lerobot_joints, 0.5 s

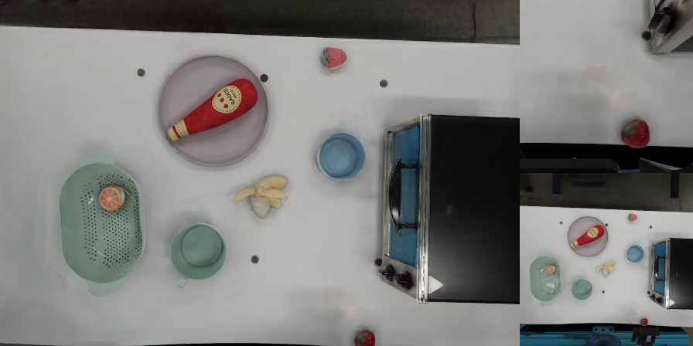R joints -66 78 50 -51 -23 -62, 124 -207 102, 42 -1 -91, -2 -100 0, 70. Camera 516 27 1046, 2 -2 -100, 2 -100 2
{"j1.pos": -66.0, "j2.pos": 78.3, "j3.pos": 50.2, "j4.pos": -50.6, "j5.pos": -22.6, "j6.pos": -62.4, "grip.pos": 94}

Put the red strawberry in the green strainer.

{"j1.pos": -72.0, "j2.pos": 84.7, "j3.pos": 53.8, "j4.pos": -49.4, "j5.pos": -24.0, "j6.pos": -69.8, "grip.pos": 94}
